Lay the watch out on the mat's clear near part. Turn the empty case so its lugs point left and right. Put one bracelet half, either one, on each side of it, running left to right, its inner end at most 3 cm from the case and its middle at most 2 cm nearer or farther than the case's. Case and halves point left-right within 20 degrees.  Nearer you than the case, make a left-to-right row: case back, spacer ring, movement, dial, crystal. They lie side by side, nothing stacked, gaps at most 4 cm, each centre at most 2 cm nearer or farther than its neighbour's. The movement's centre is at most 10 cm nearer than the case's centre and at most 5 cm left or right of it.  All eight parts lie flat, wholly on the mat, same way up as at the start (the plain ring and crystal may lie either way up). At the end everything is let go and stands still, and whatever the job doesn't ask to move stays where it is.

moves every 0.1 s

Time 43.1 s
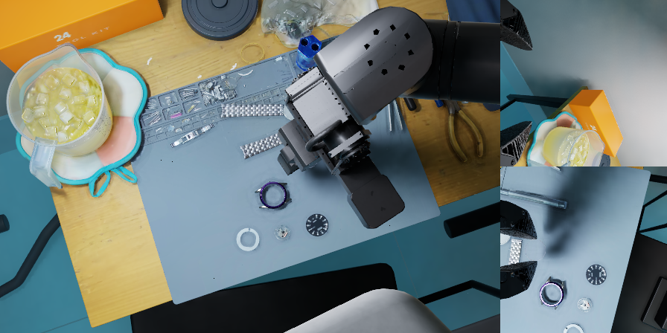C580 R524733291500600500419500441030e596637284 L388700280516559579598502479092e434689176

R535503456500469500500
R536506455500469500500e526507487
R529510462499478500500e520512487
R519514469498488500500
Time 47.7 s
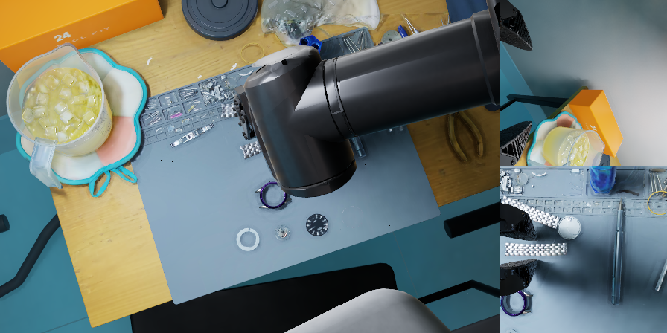C580 R509740300500600500539500408025e570627290 L388700280516559579598502479092e434689176

hold
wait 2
R500500500500500500485
R500500500500500500485
R500500500500500500489
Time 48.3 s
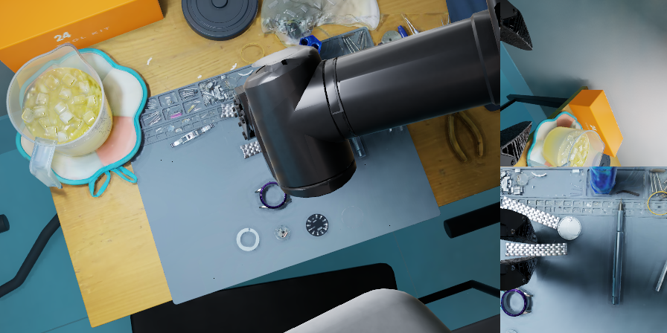C580 R509740300500600500539500408017e570627290 L388700280516559579598502479092e434689176

R500500500500500500493
R500498500500500500494
R500496500500500500494
R500489500
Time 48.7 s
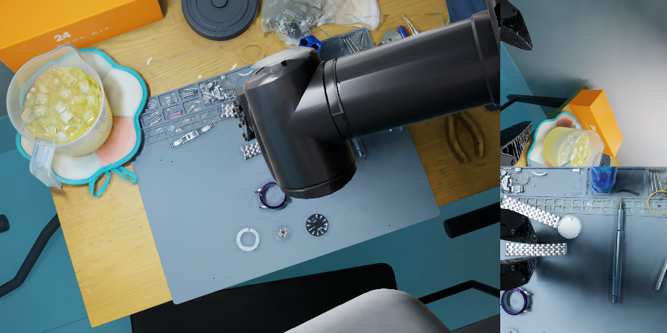C580 R509739299500600500539500408017e570626290 L388700280516559579598502479092e434689176

R500483501
R499488502
R499495502
hold
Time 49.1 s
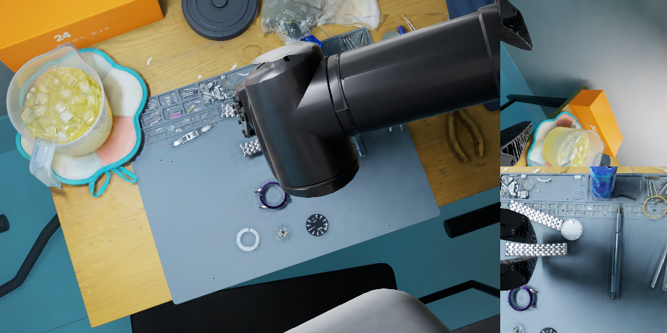C580 R509736300500600500539500408017e572624290 L388700280516559579598502479092e434689176

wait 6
R511497492500503500490
R522493485500506500490
R534497473499509500504
R542502466499511501500
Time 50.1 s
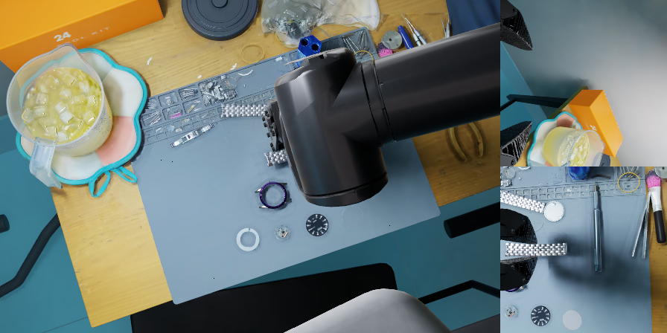C580 R520734293501600502528501404016e581626289 L388700280516559579598502479092e434689176

R536510469498508501500
R525514476498504501500e522505495
R512513487499502501490e506496499
R507509498500500499504
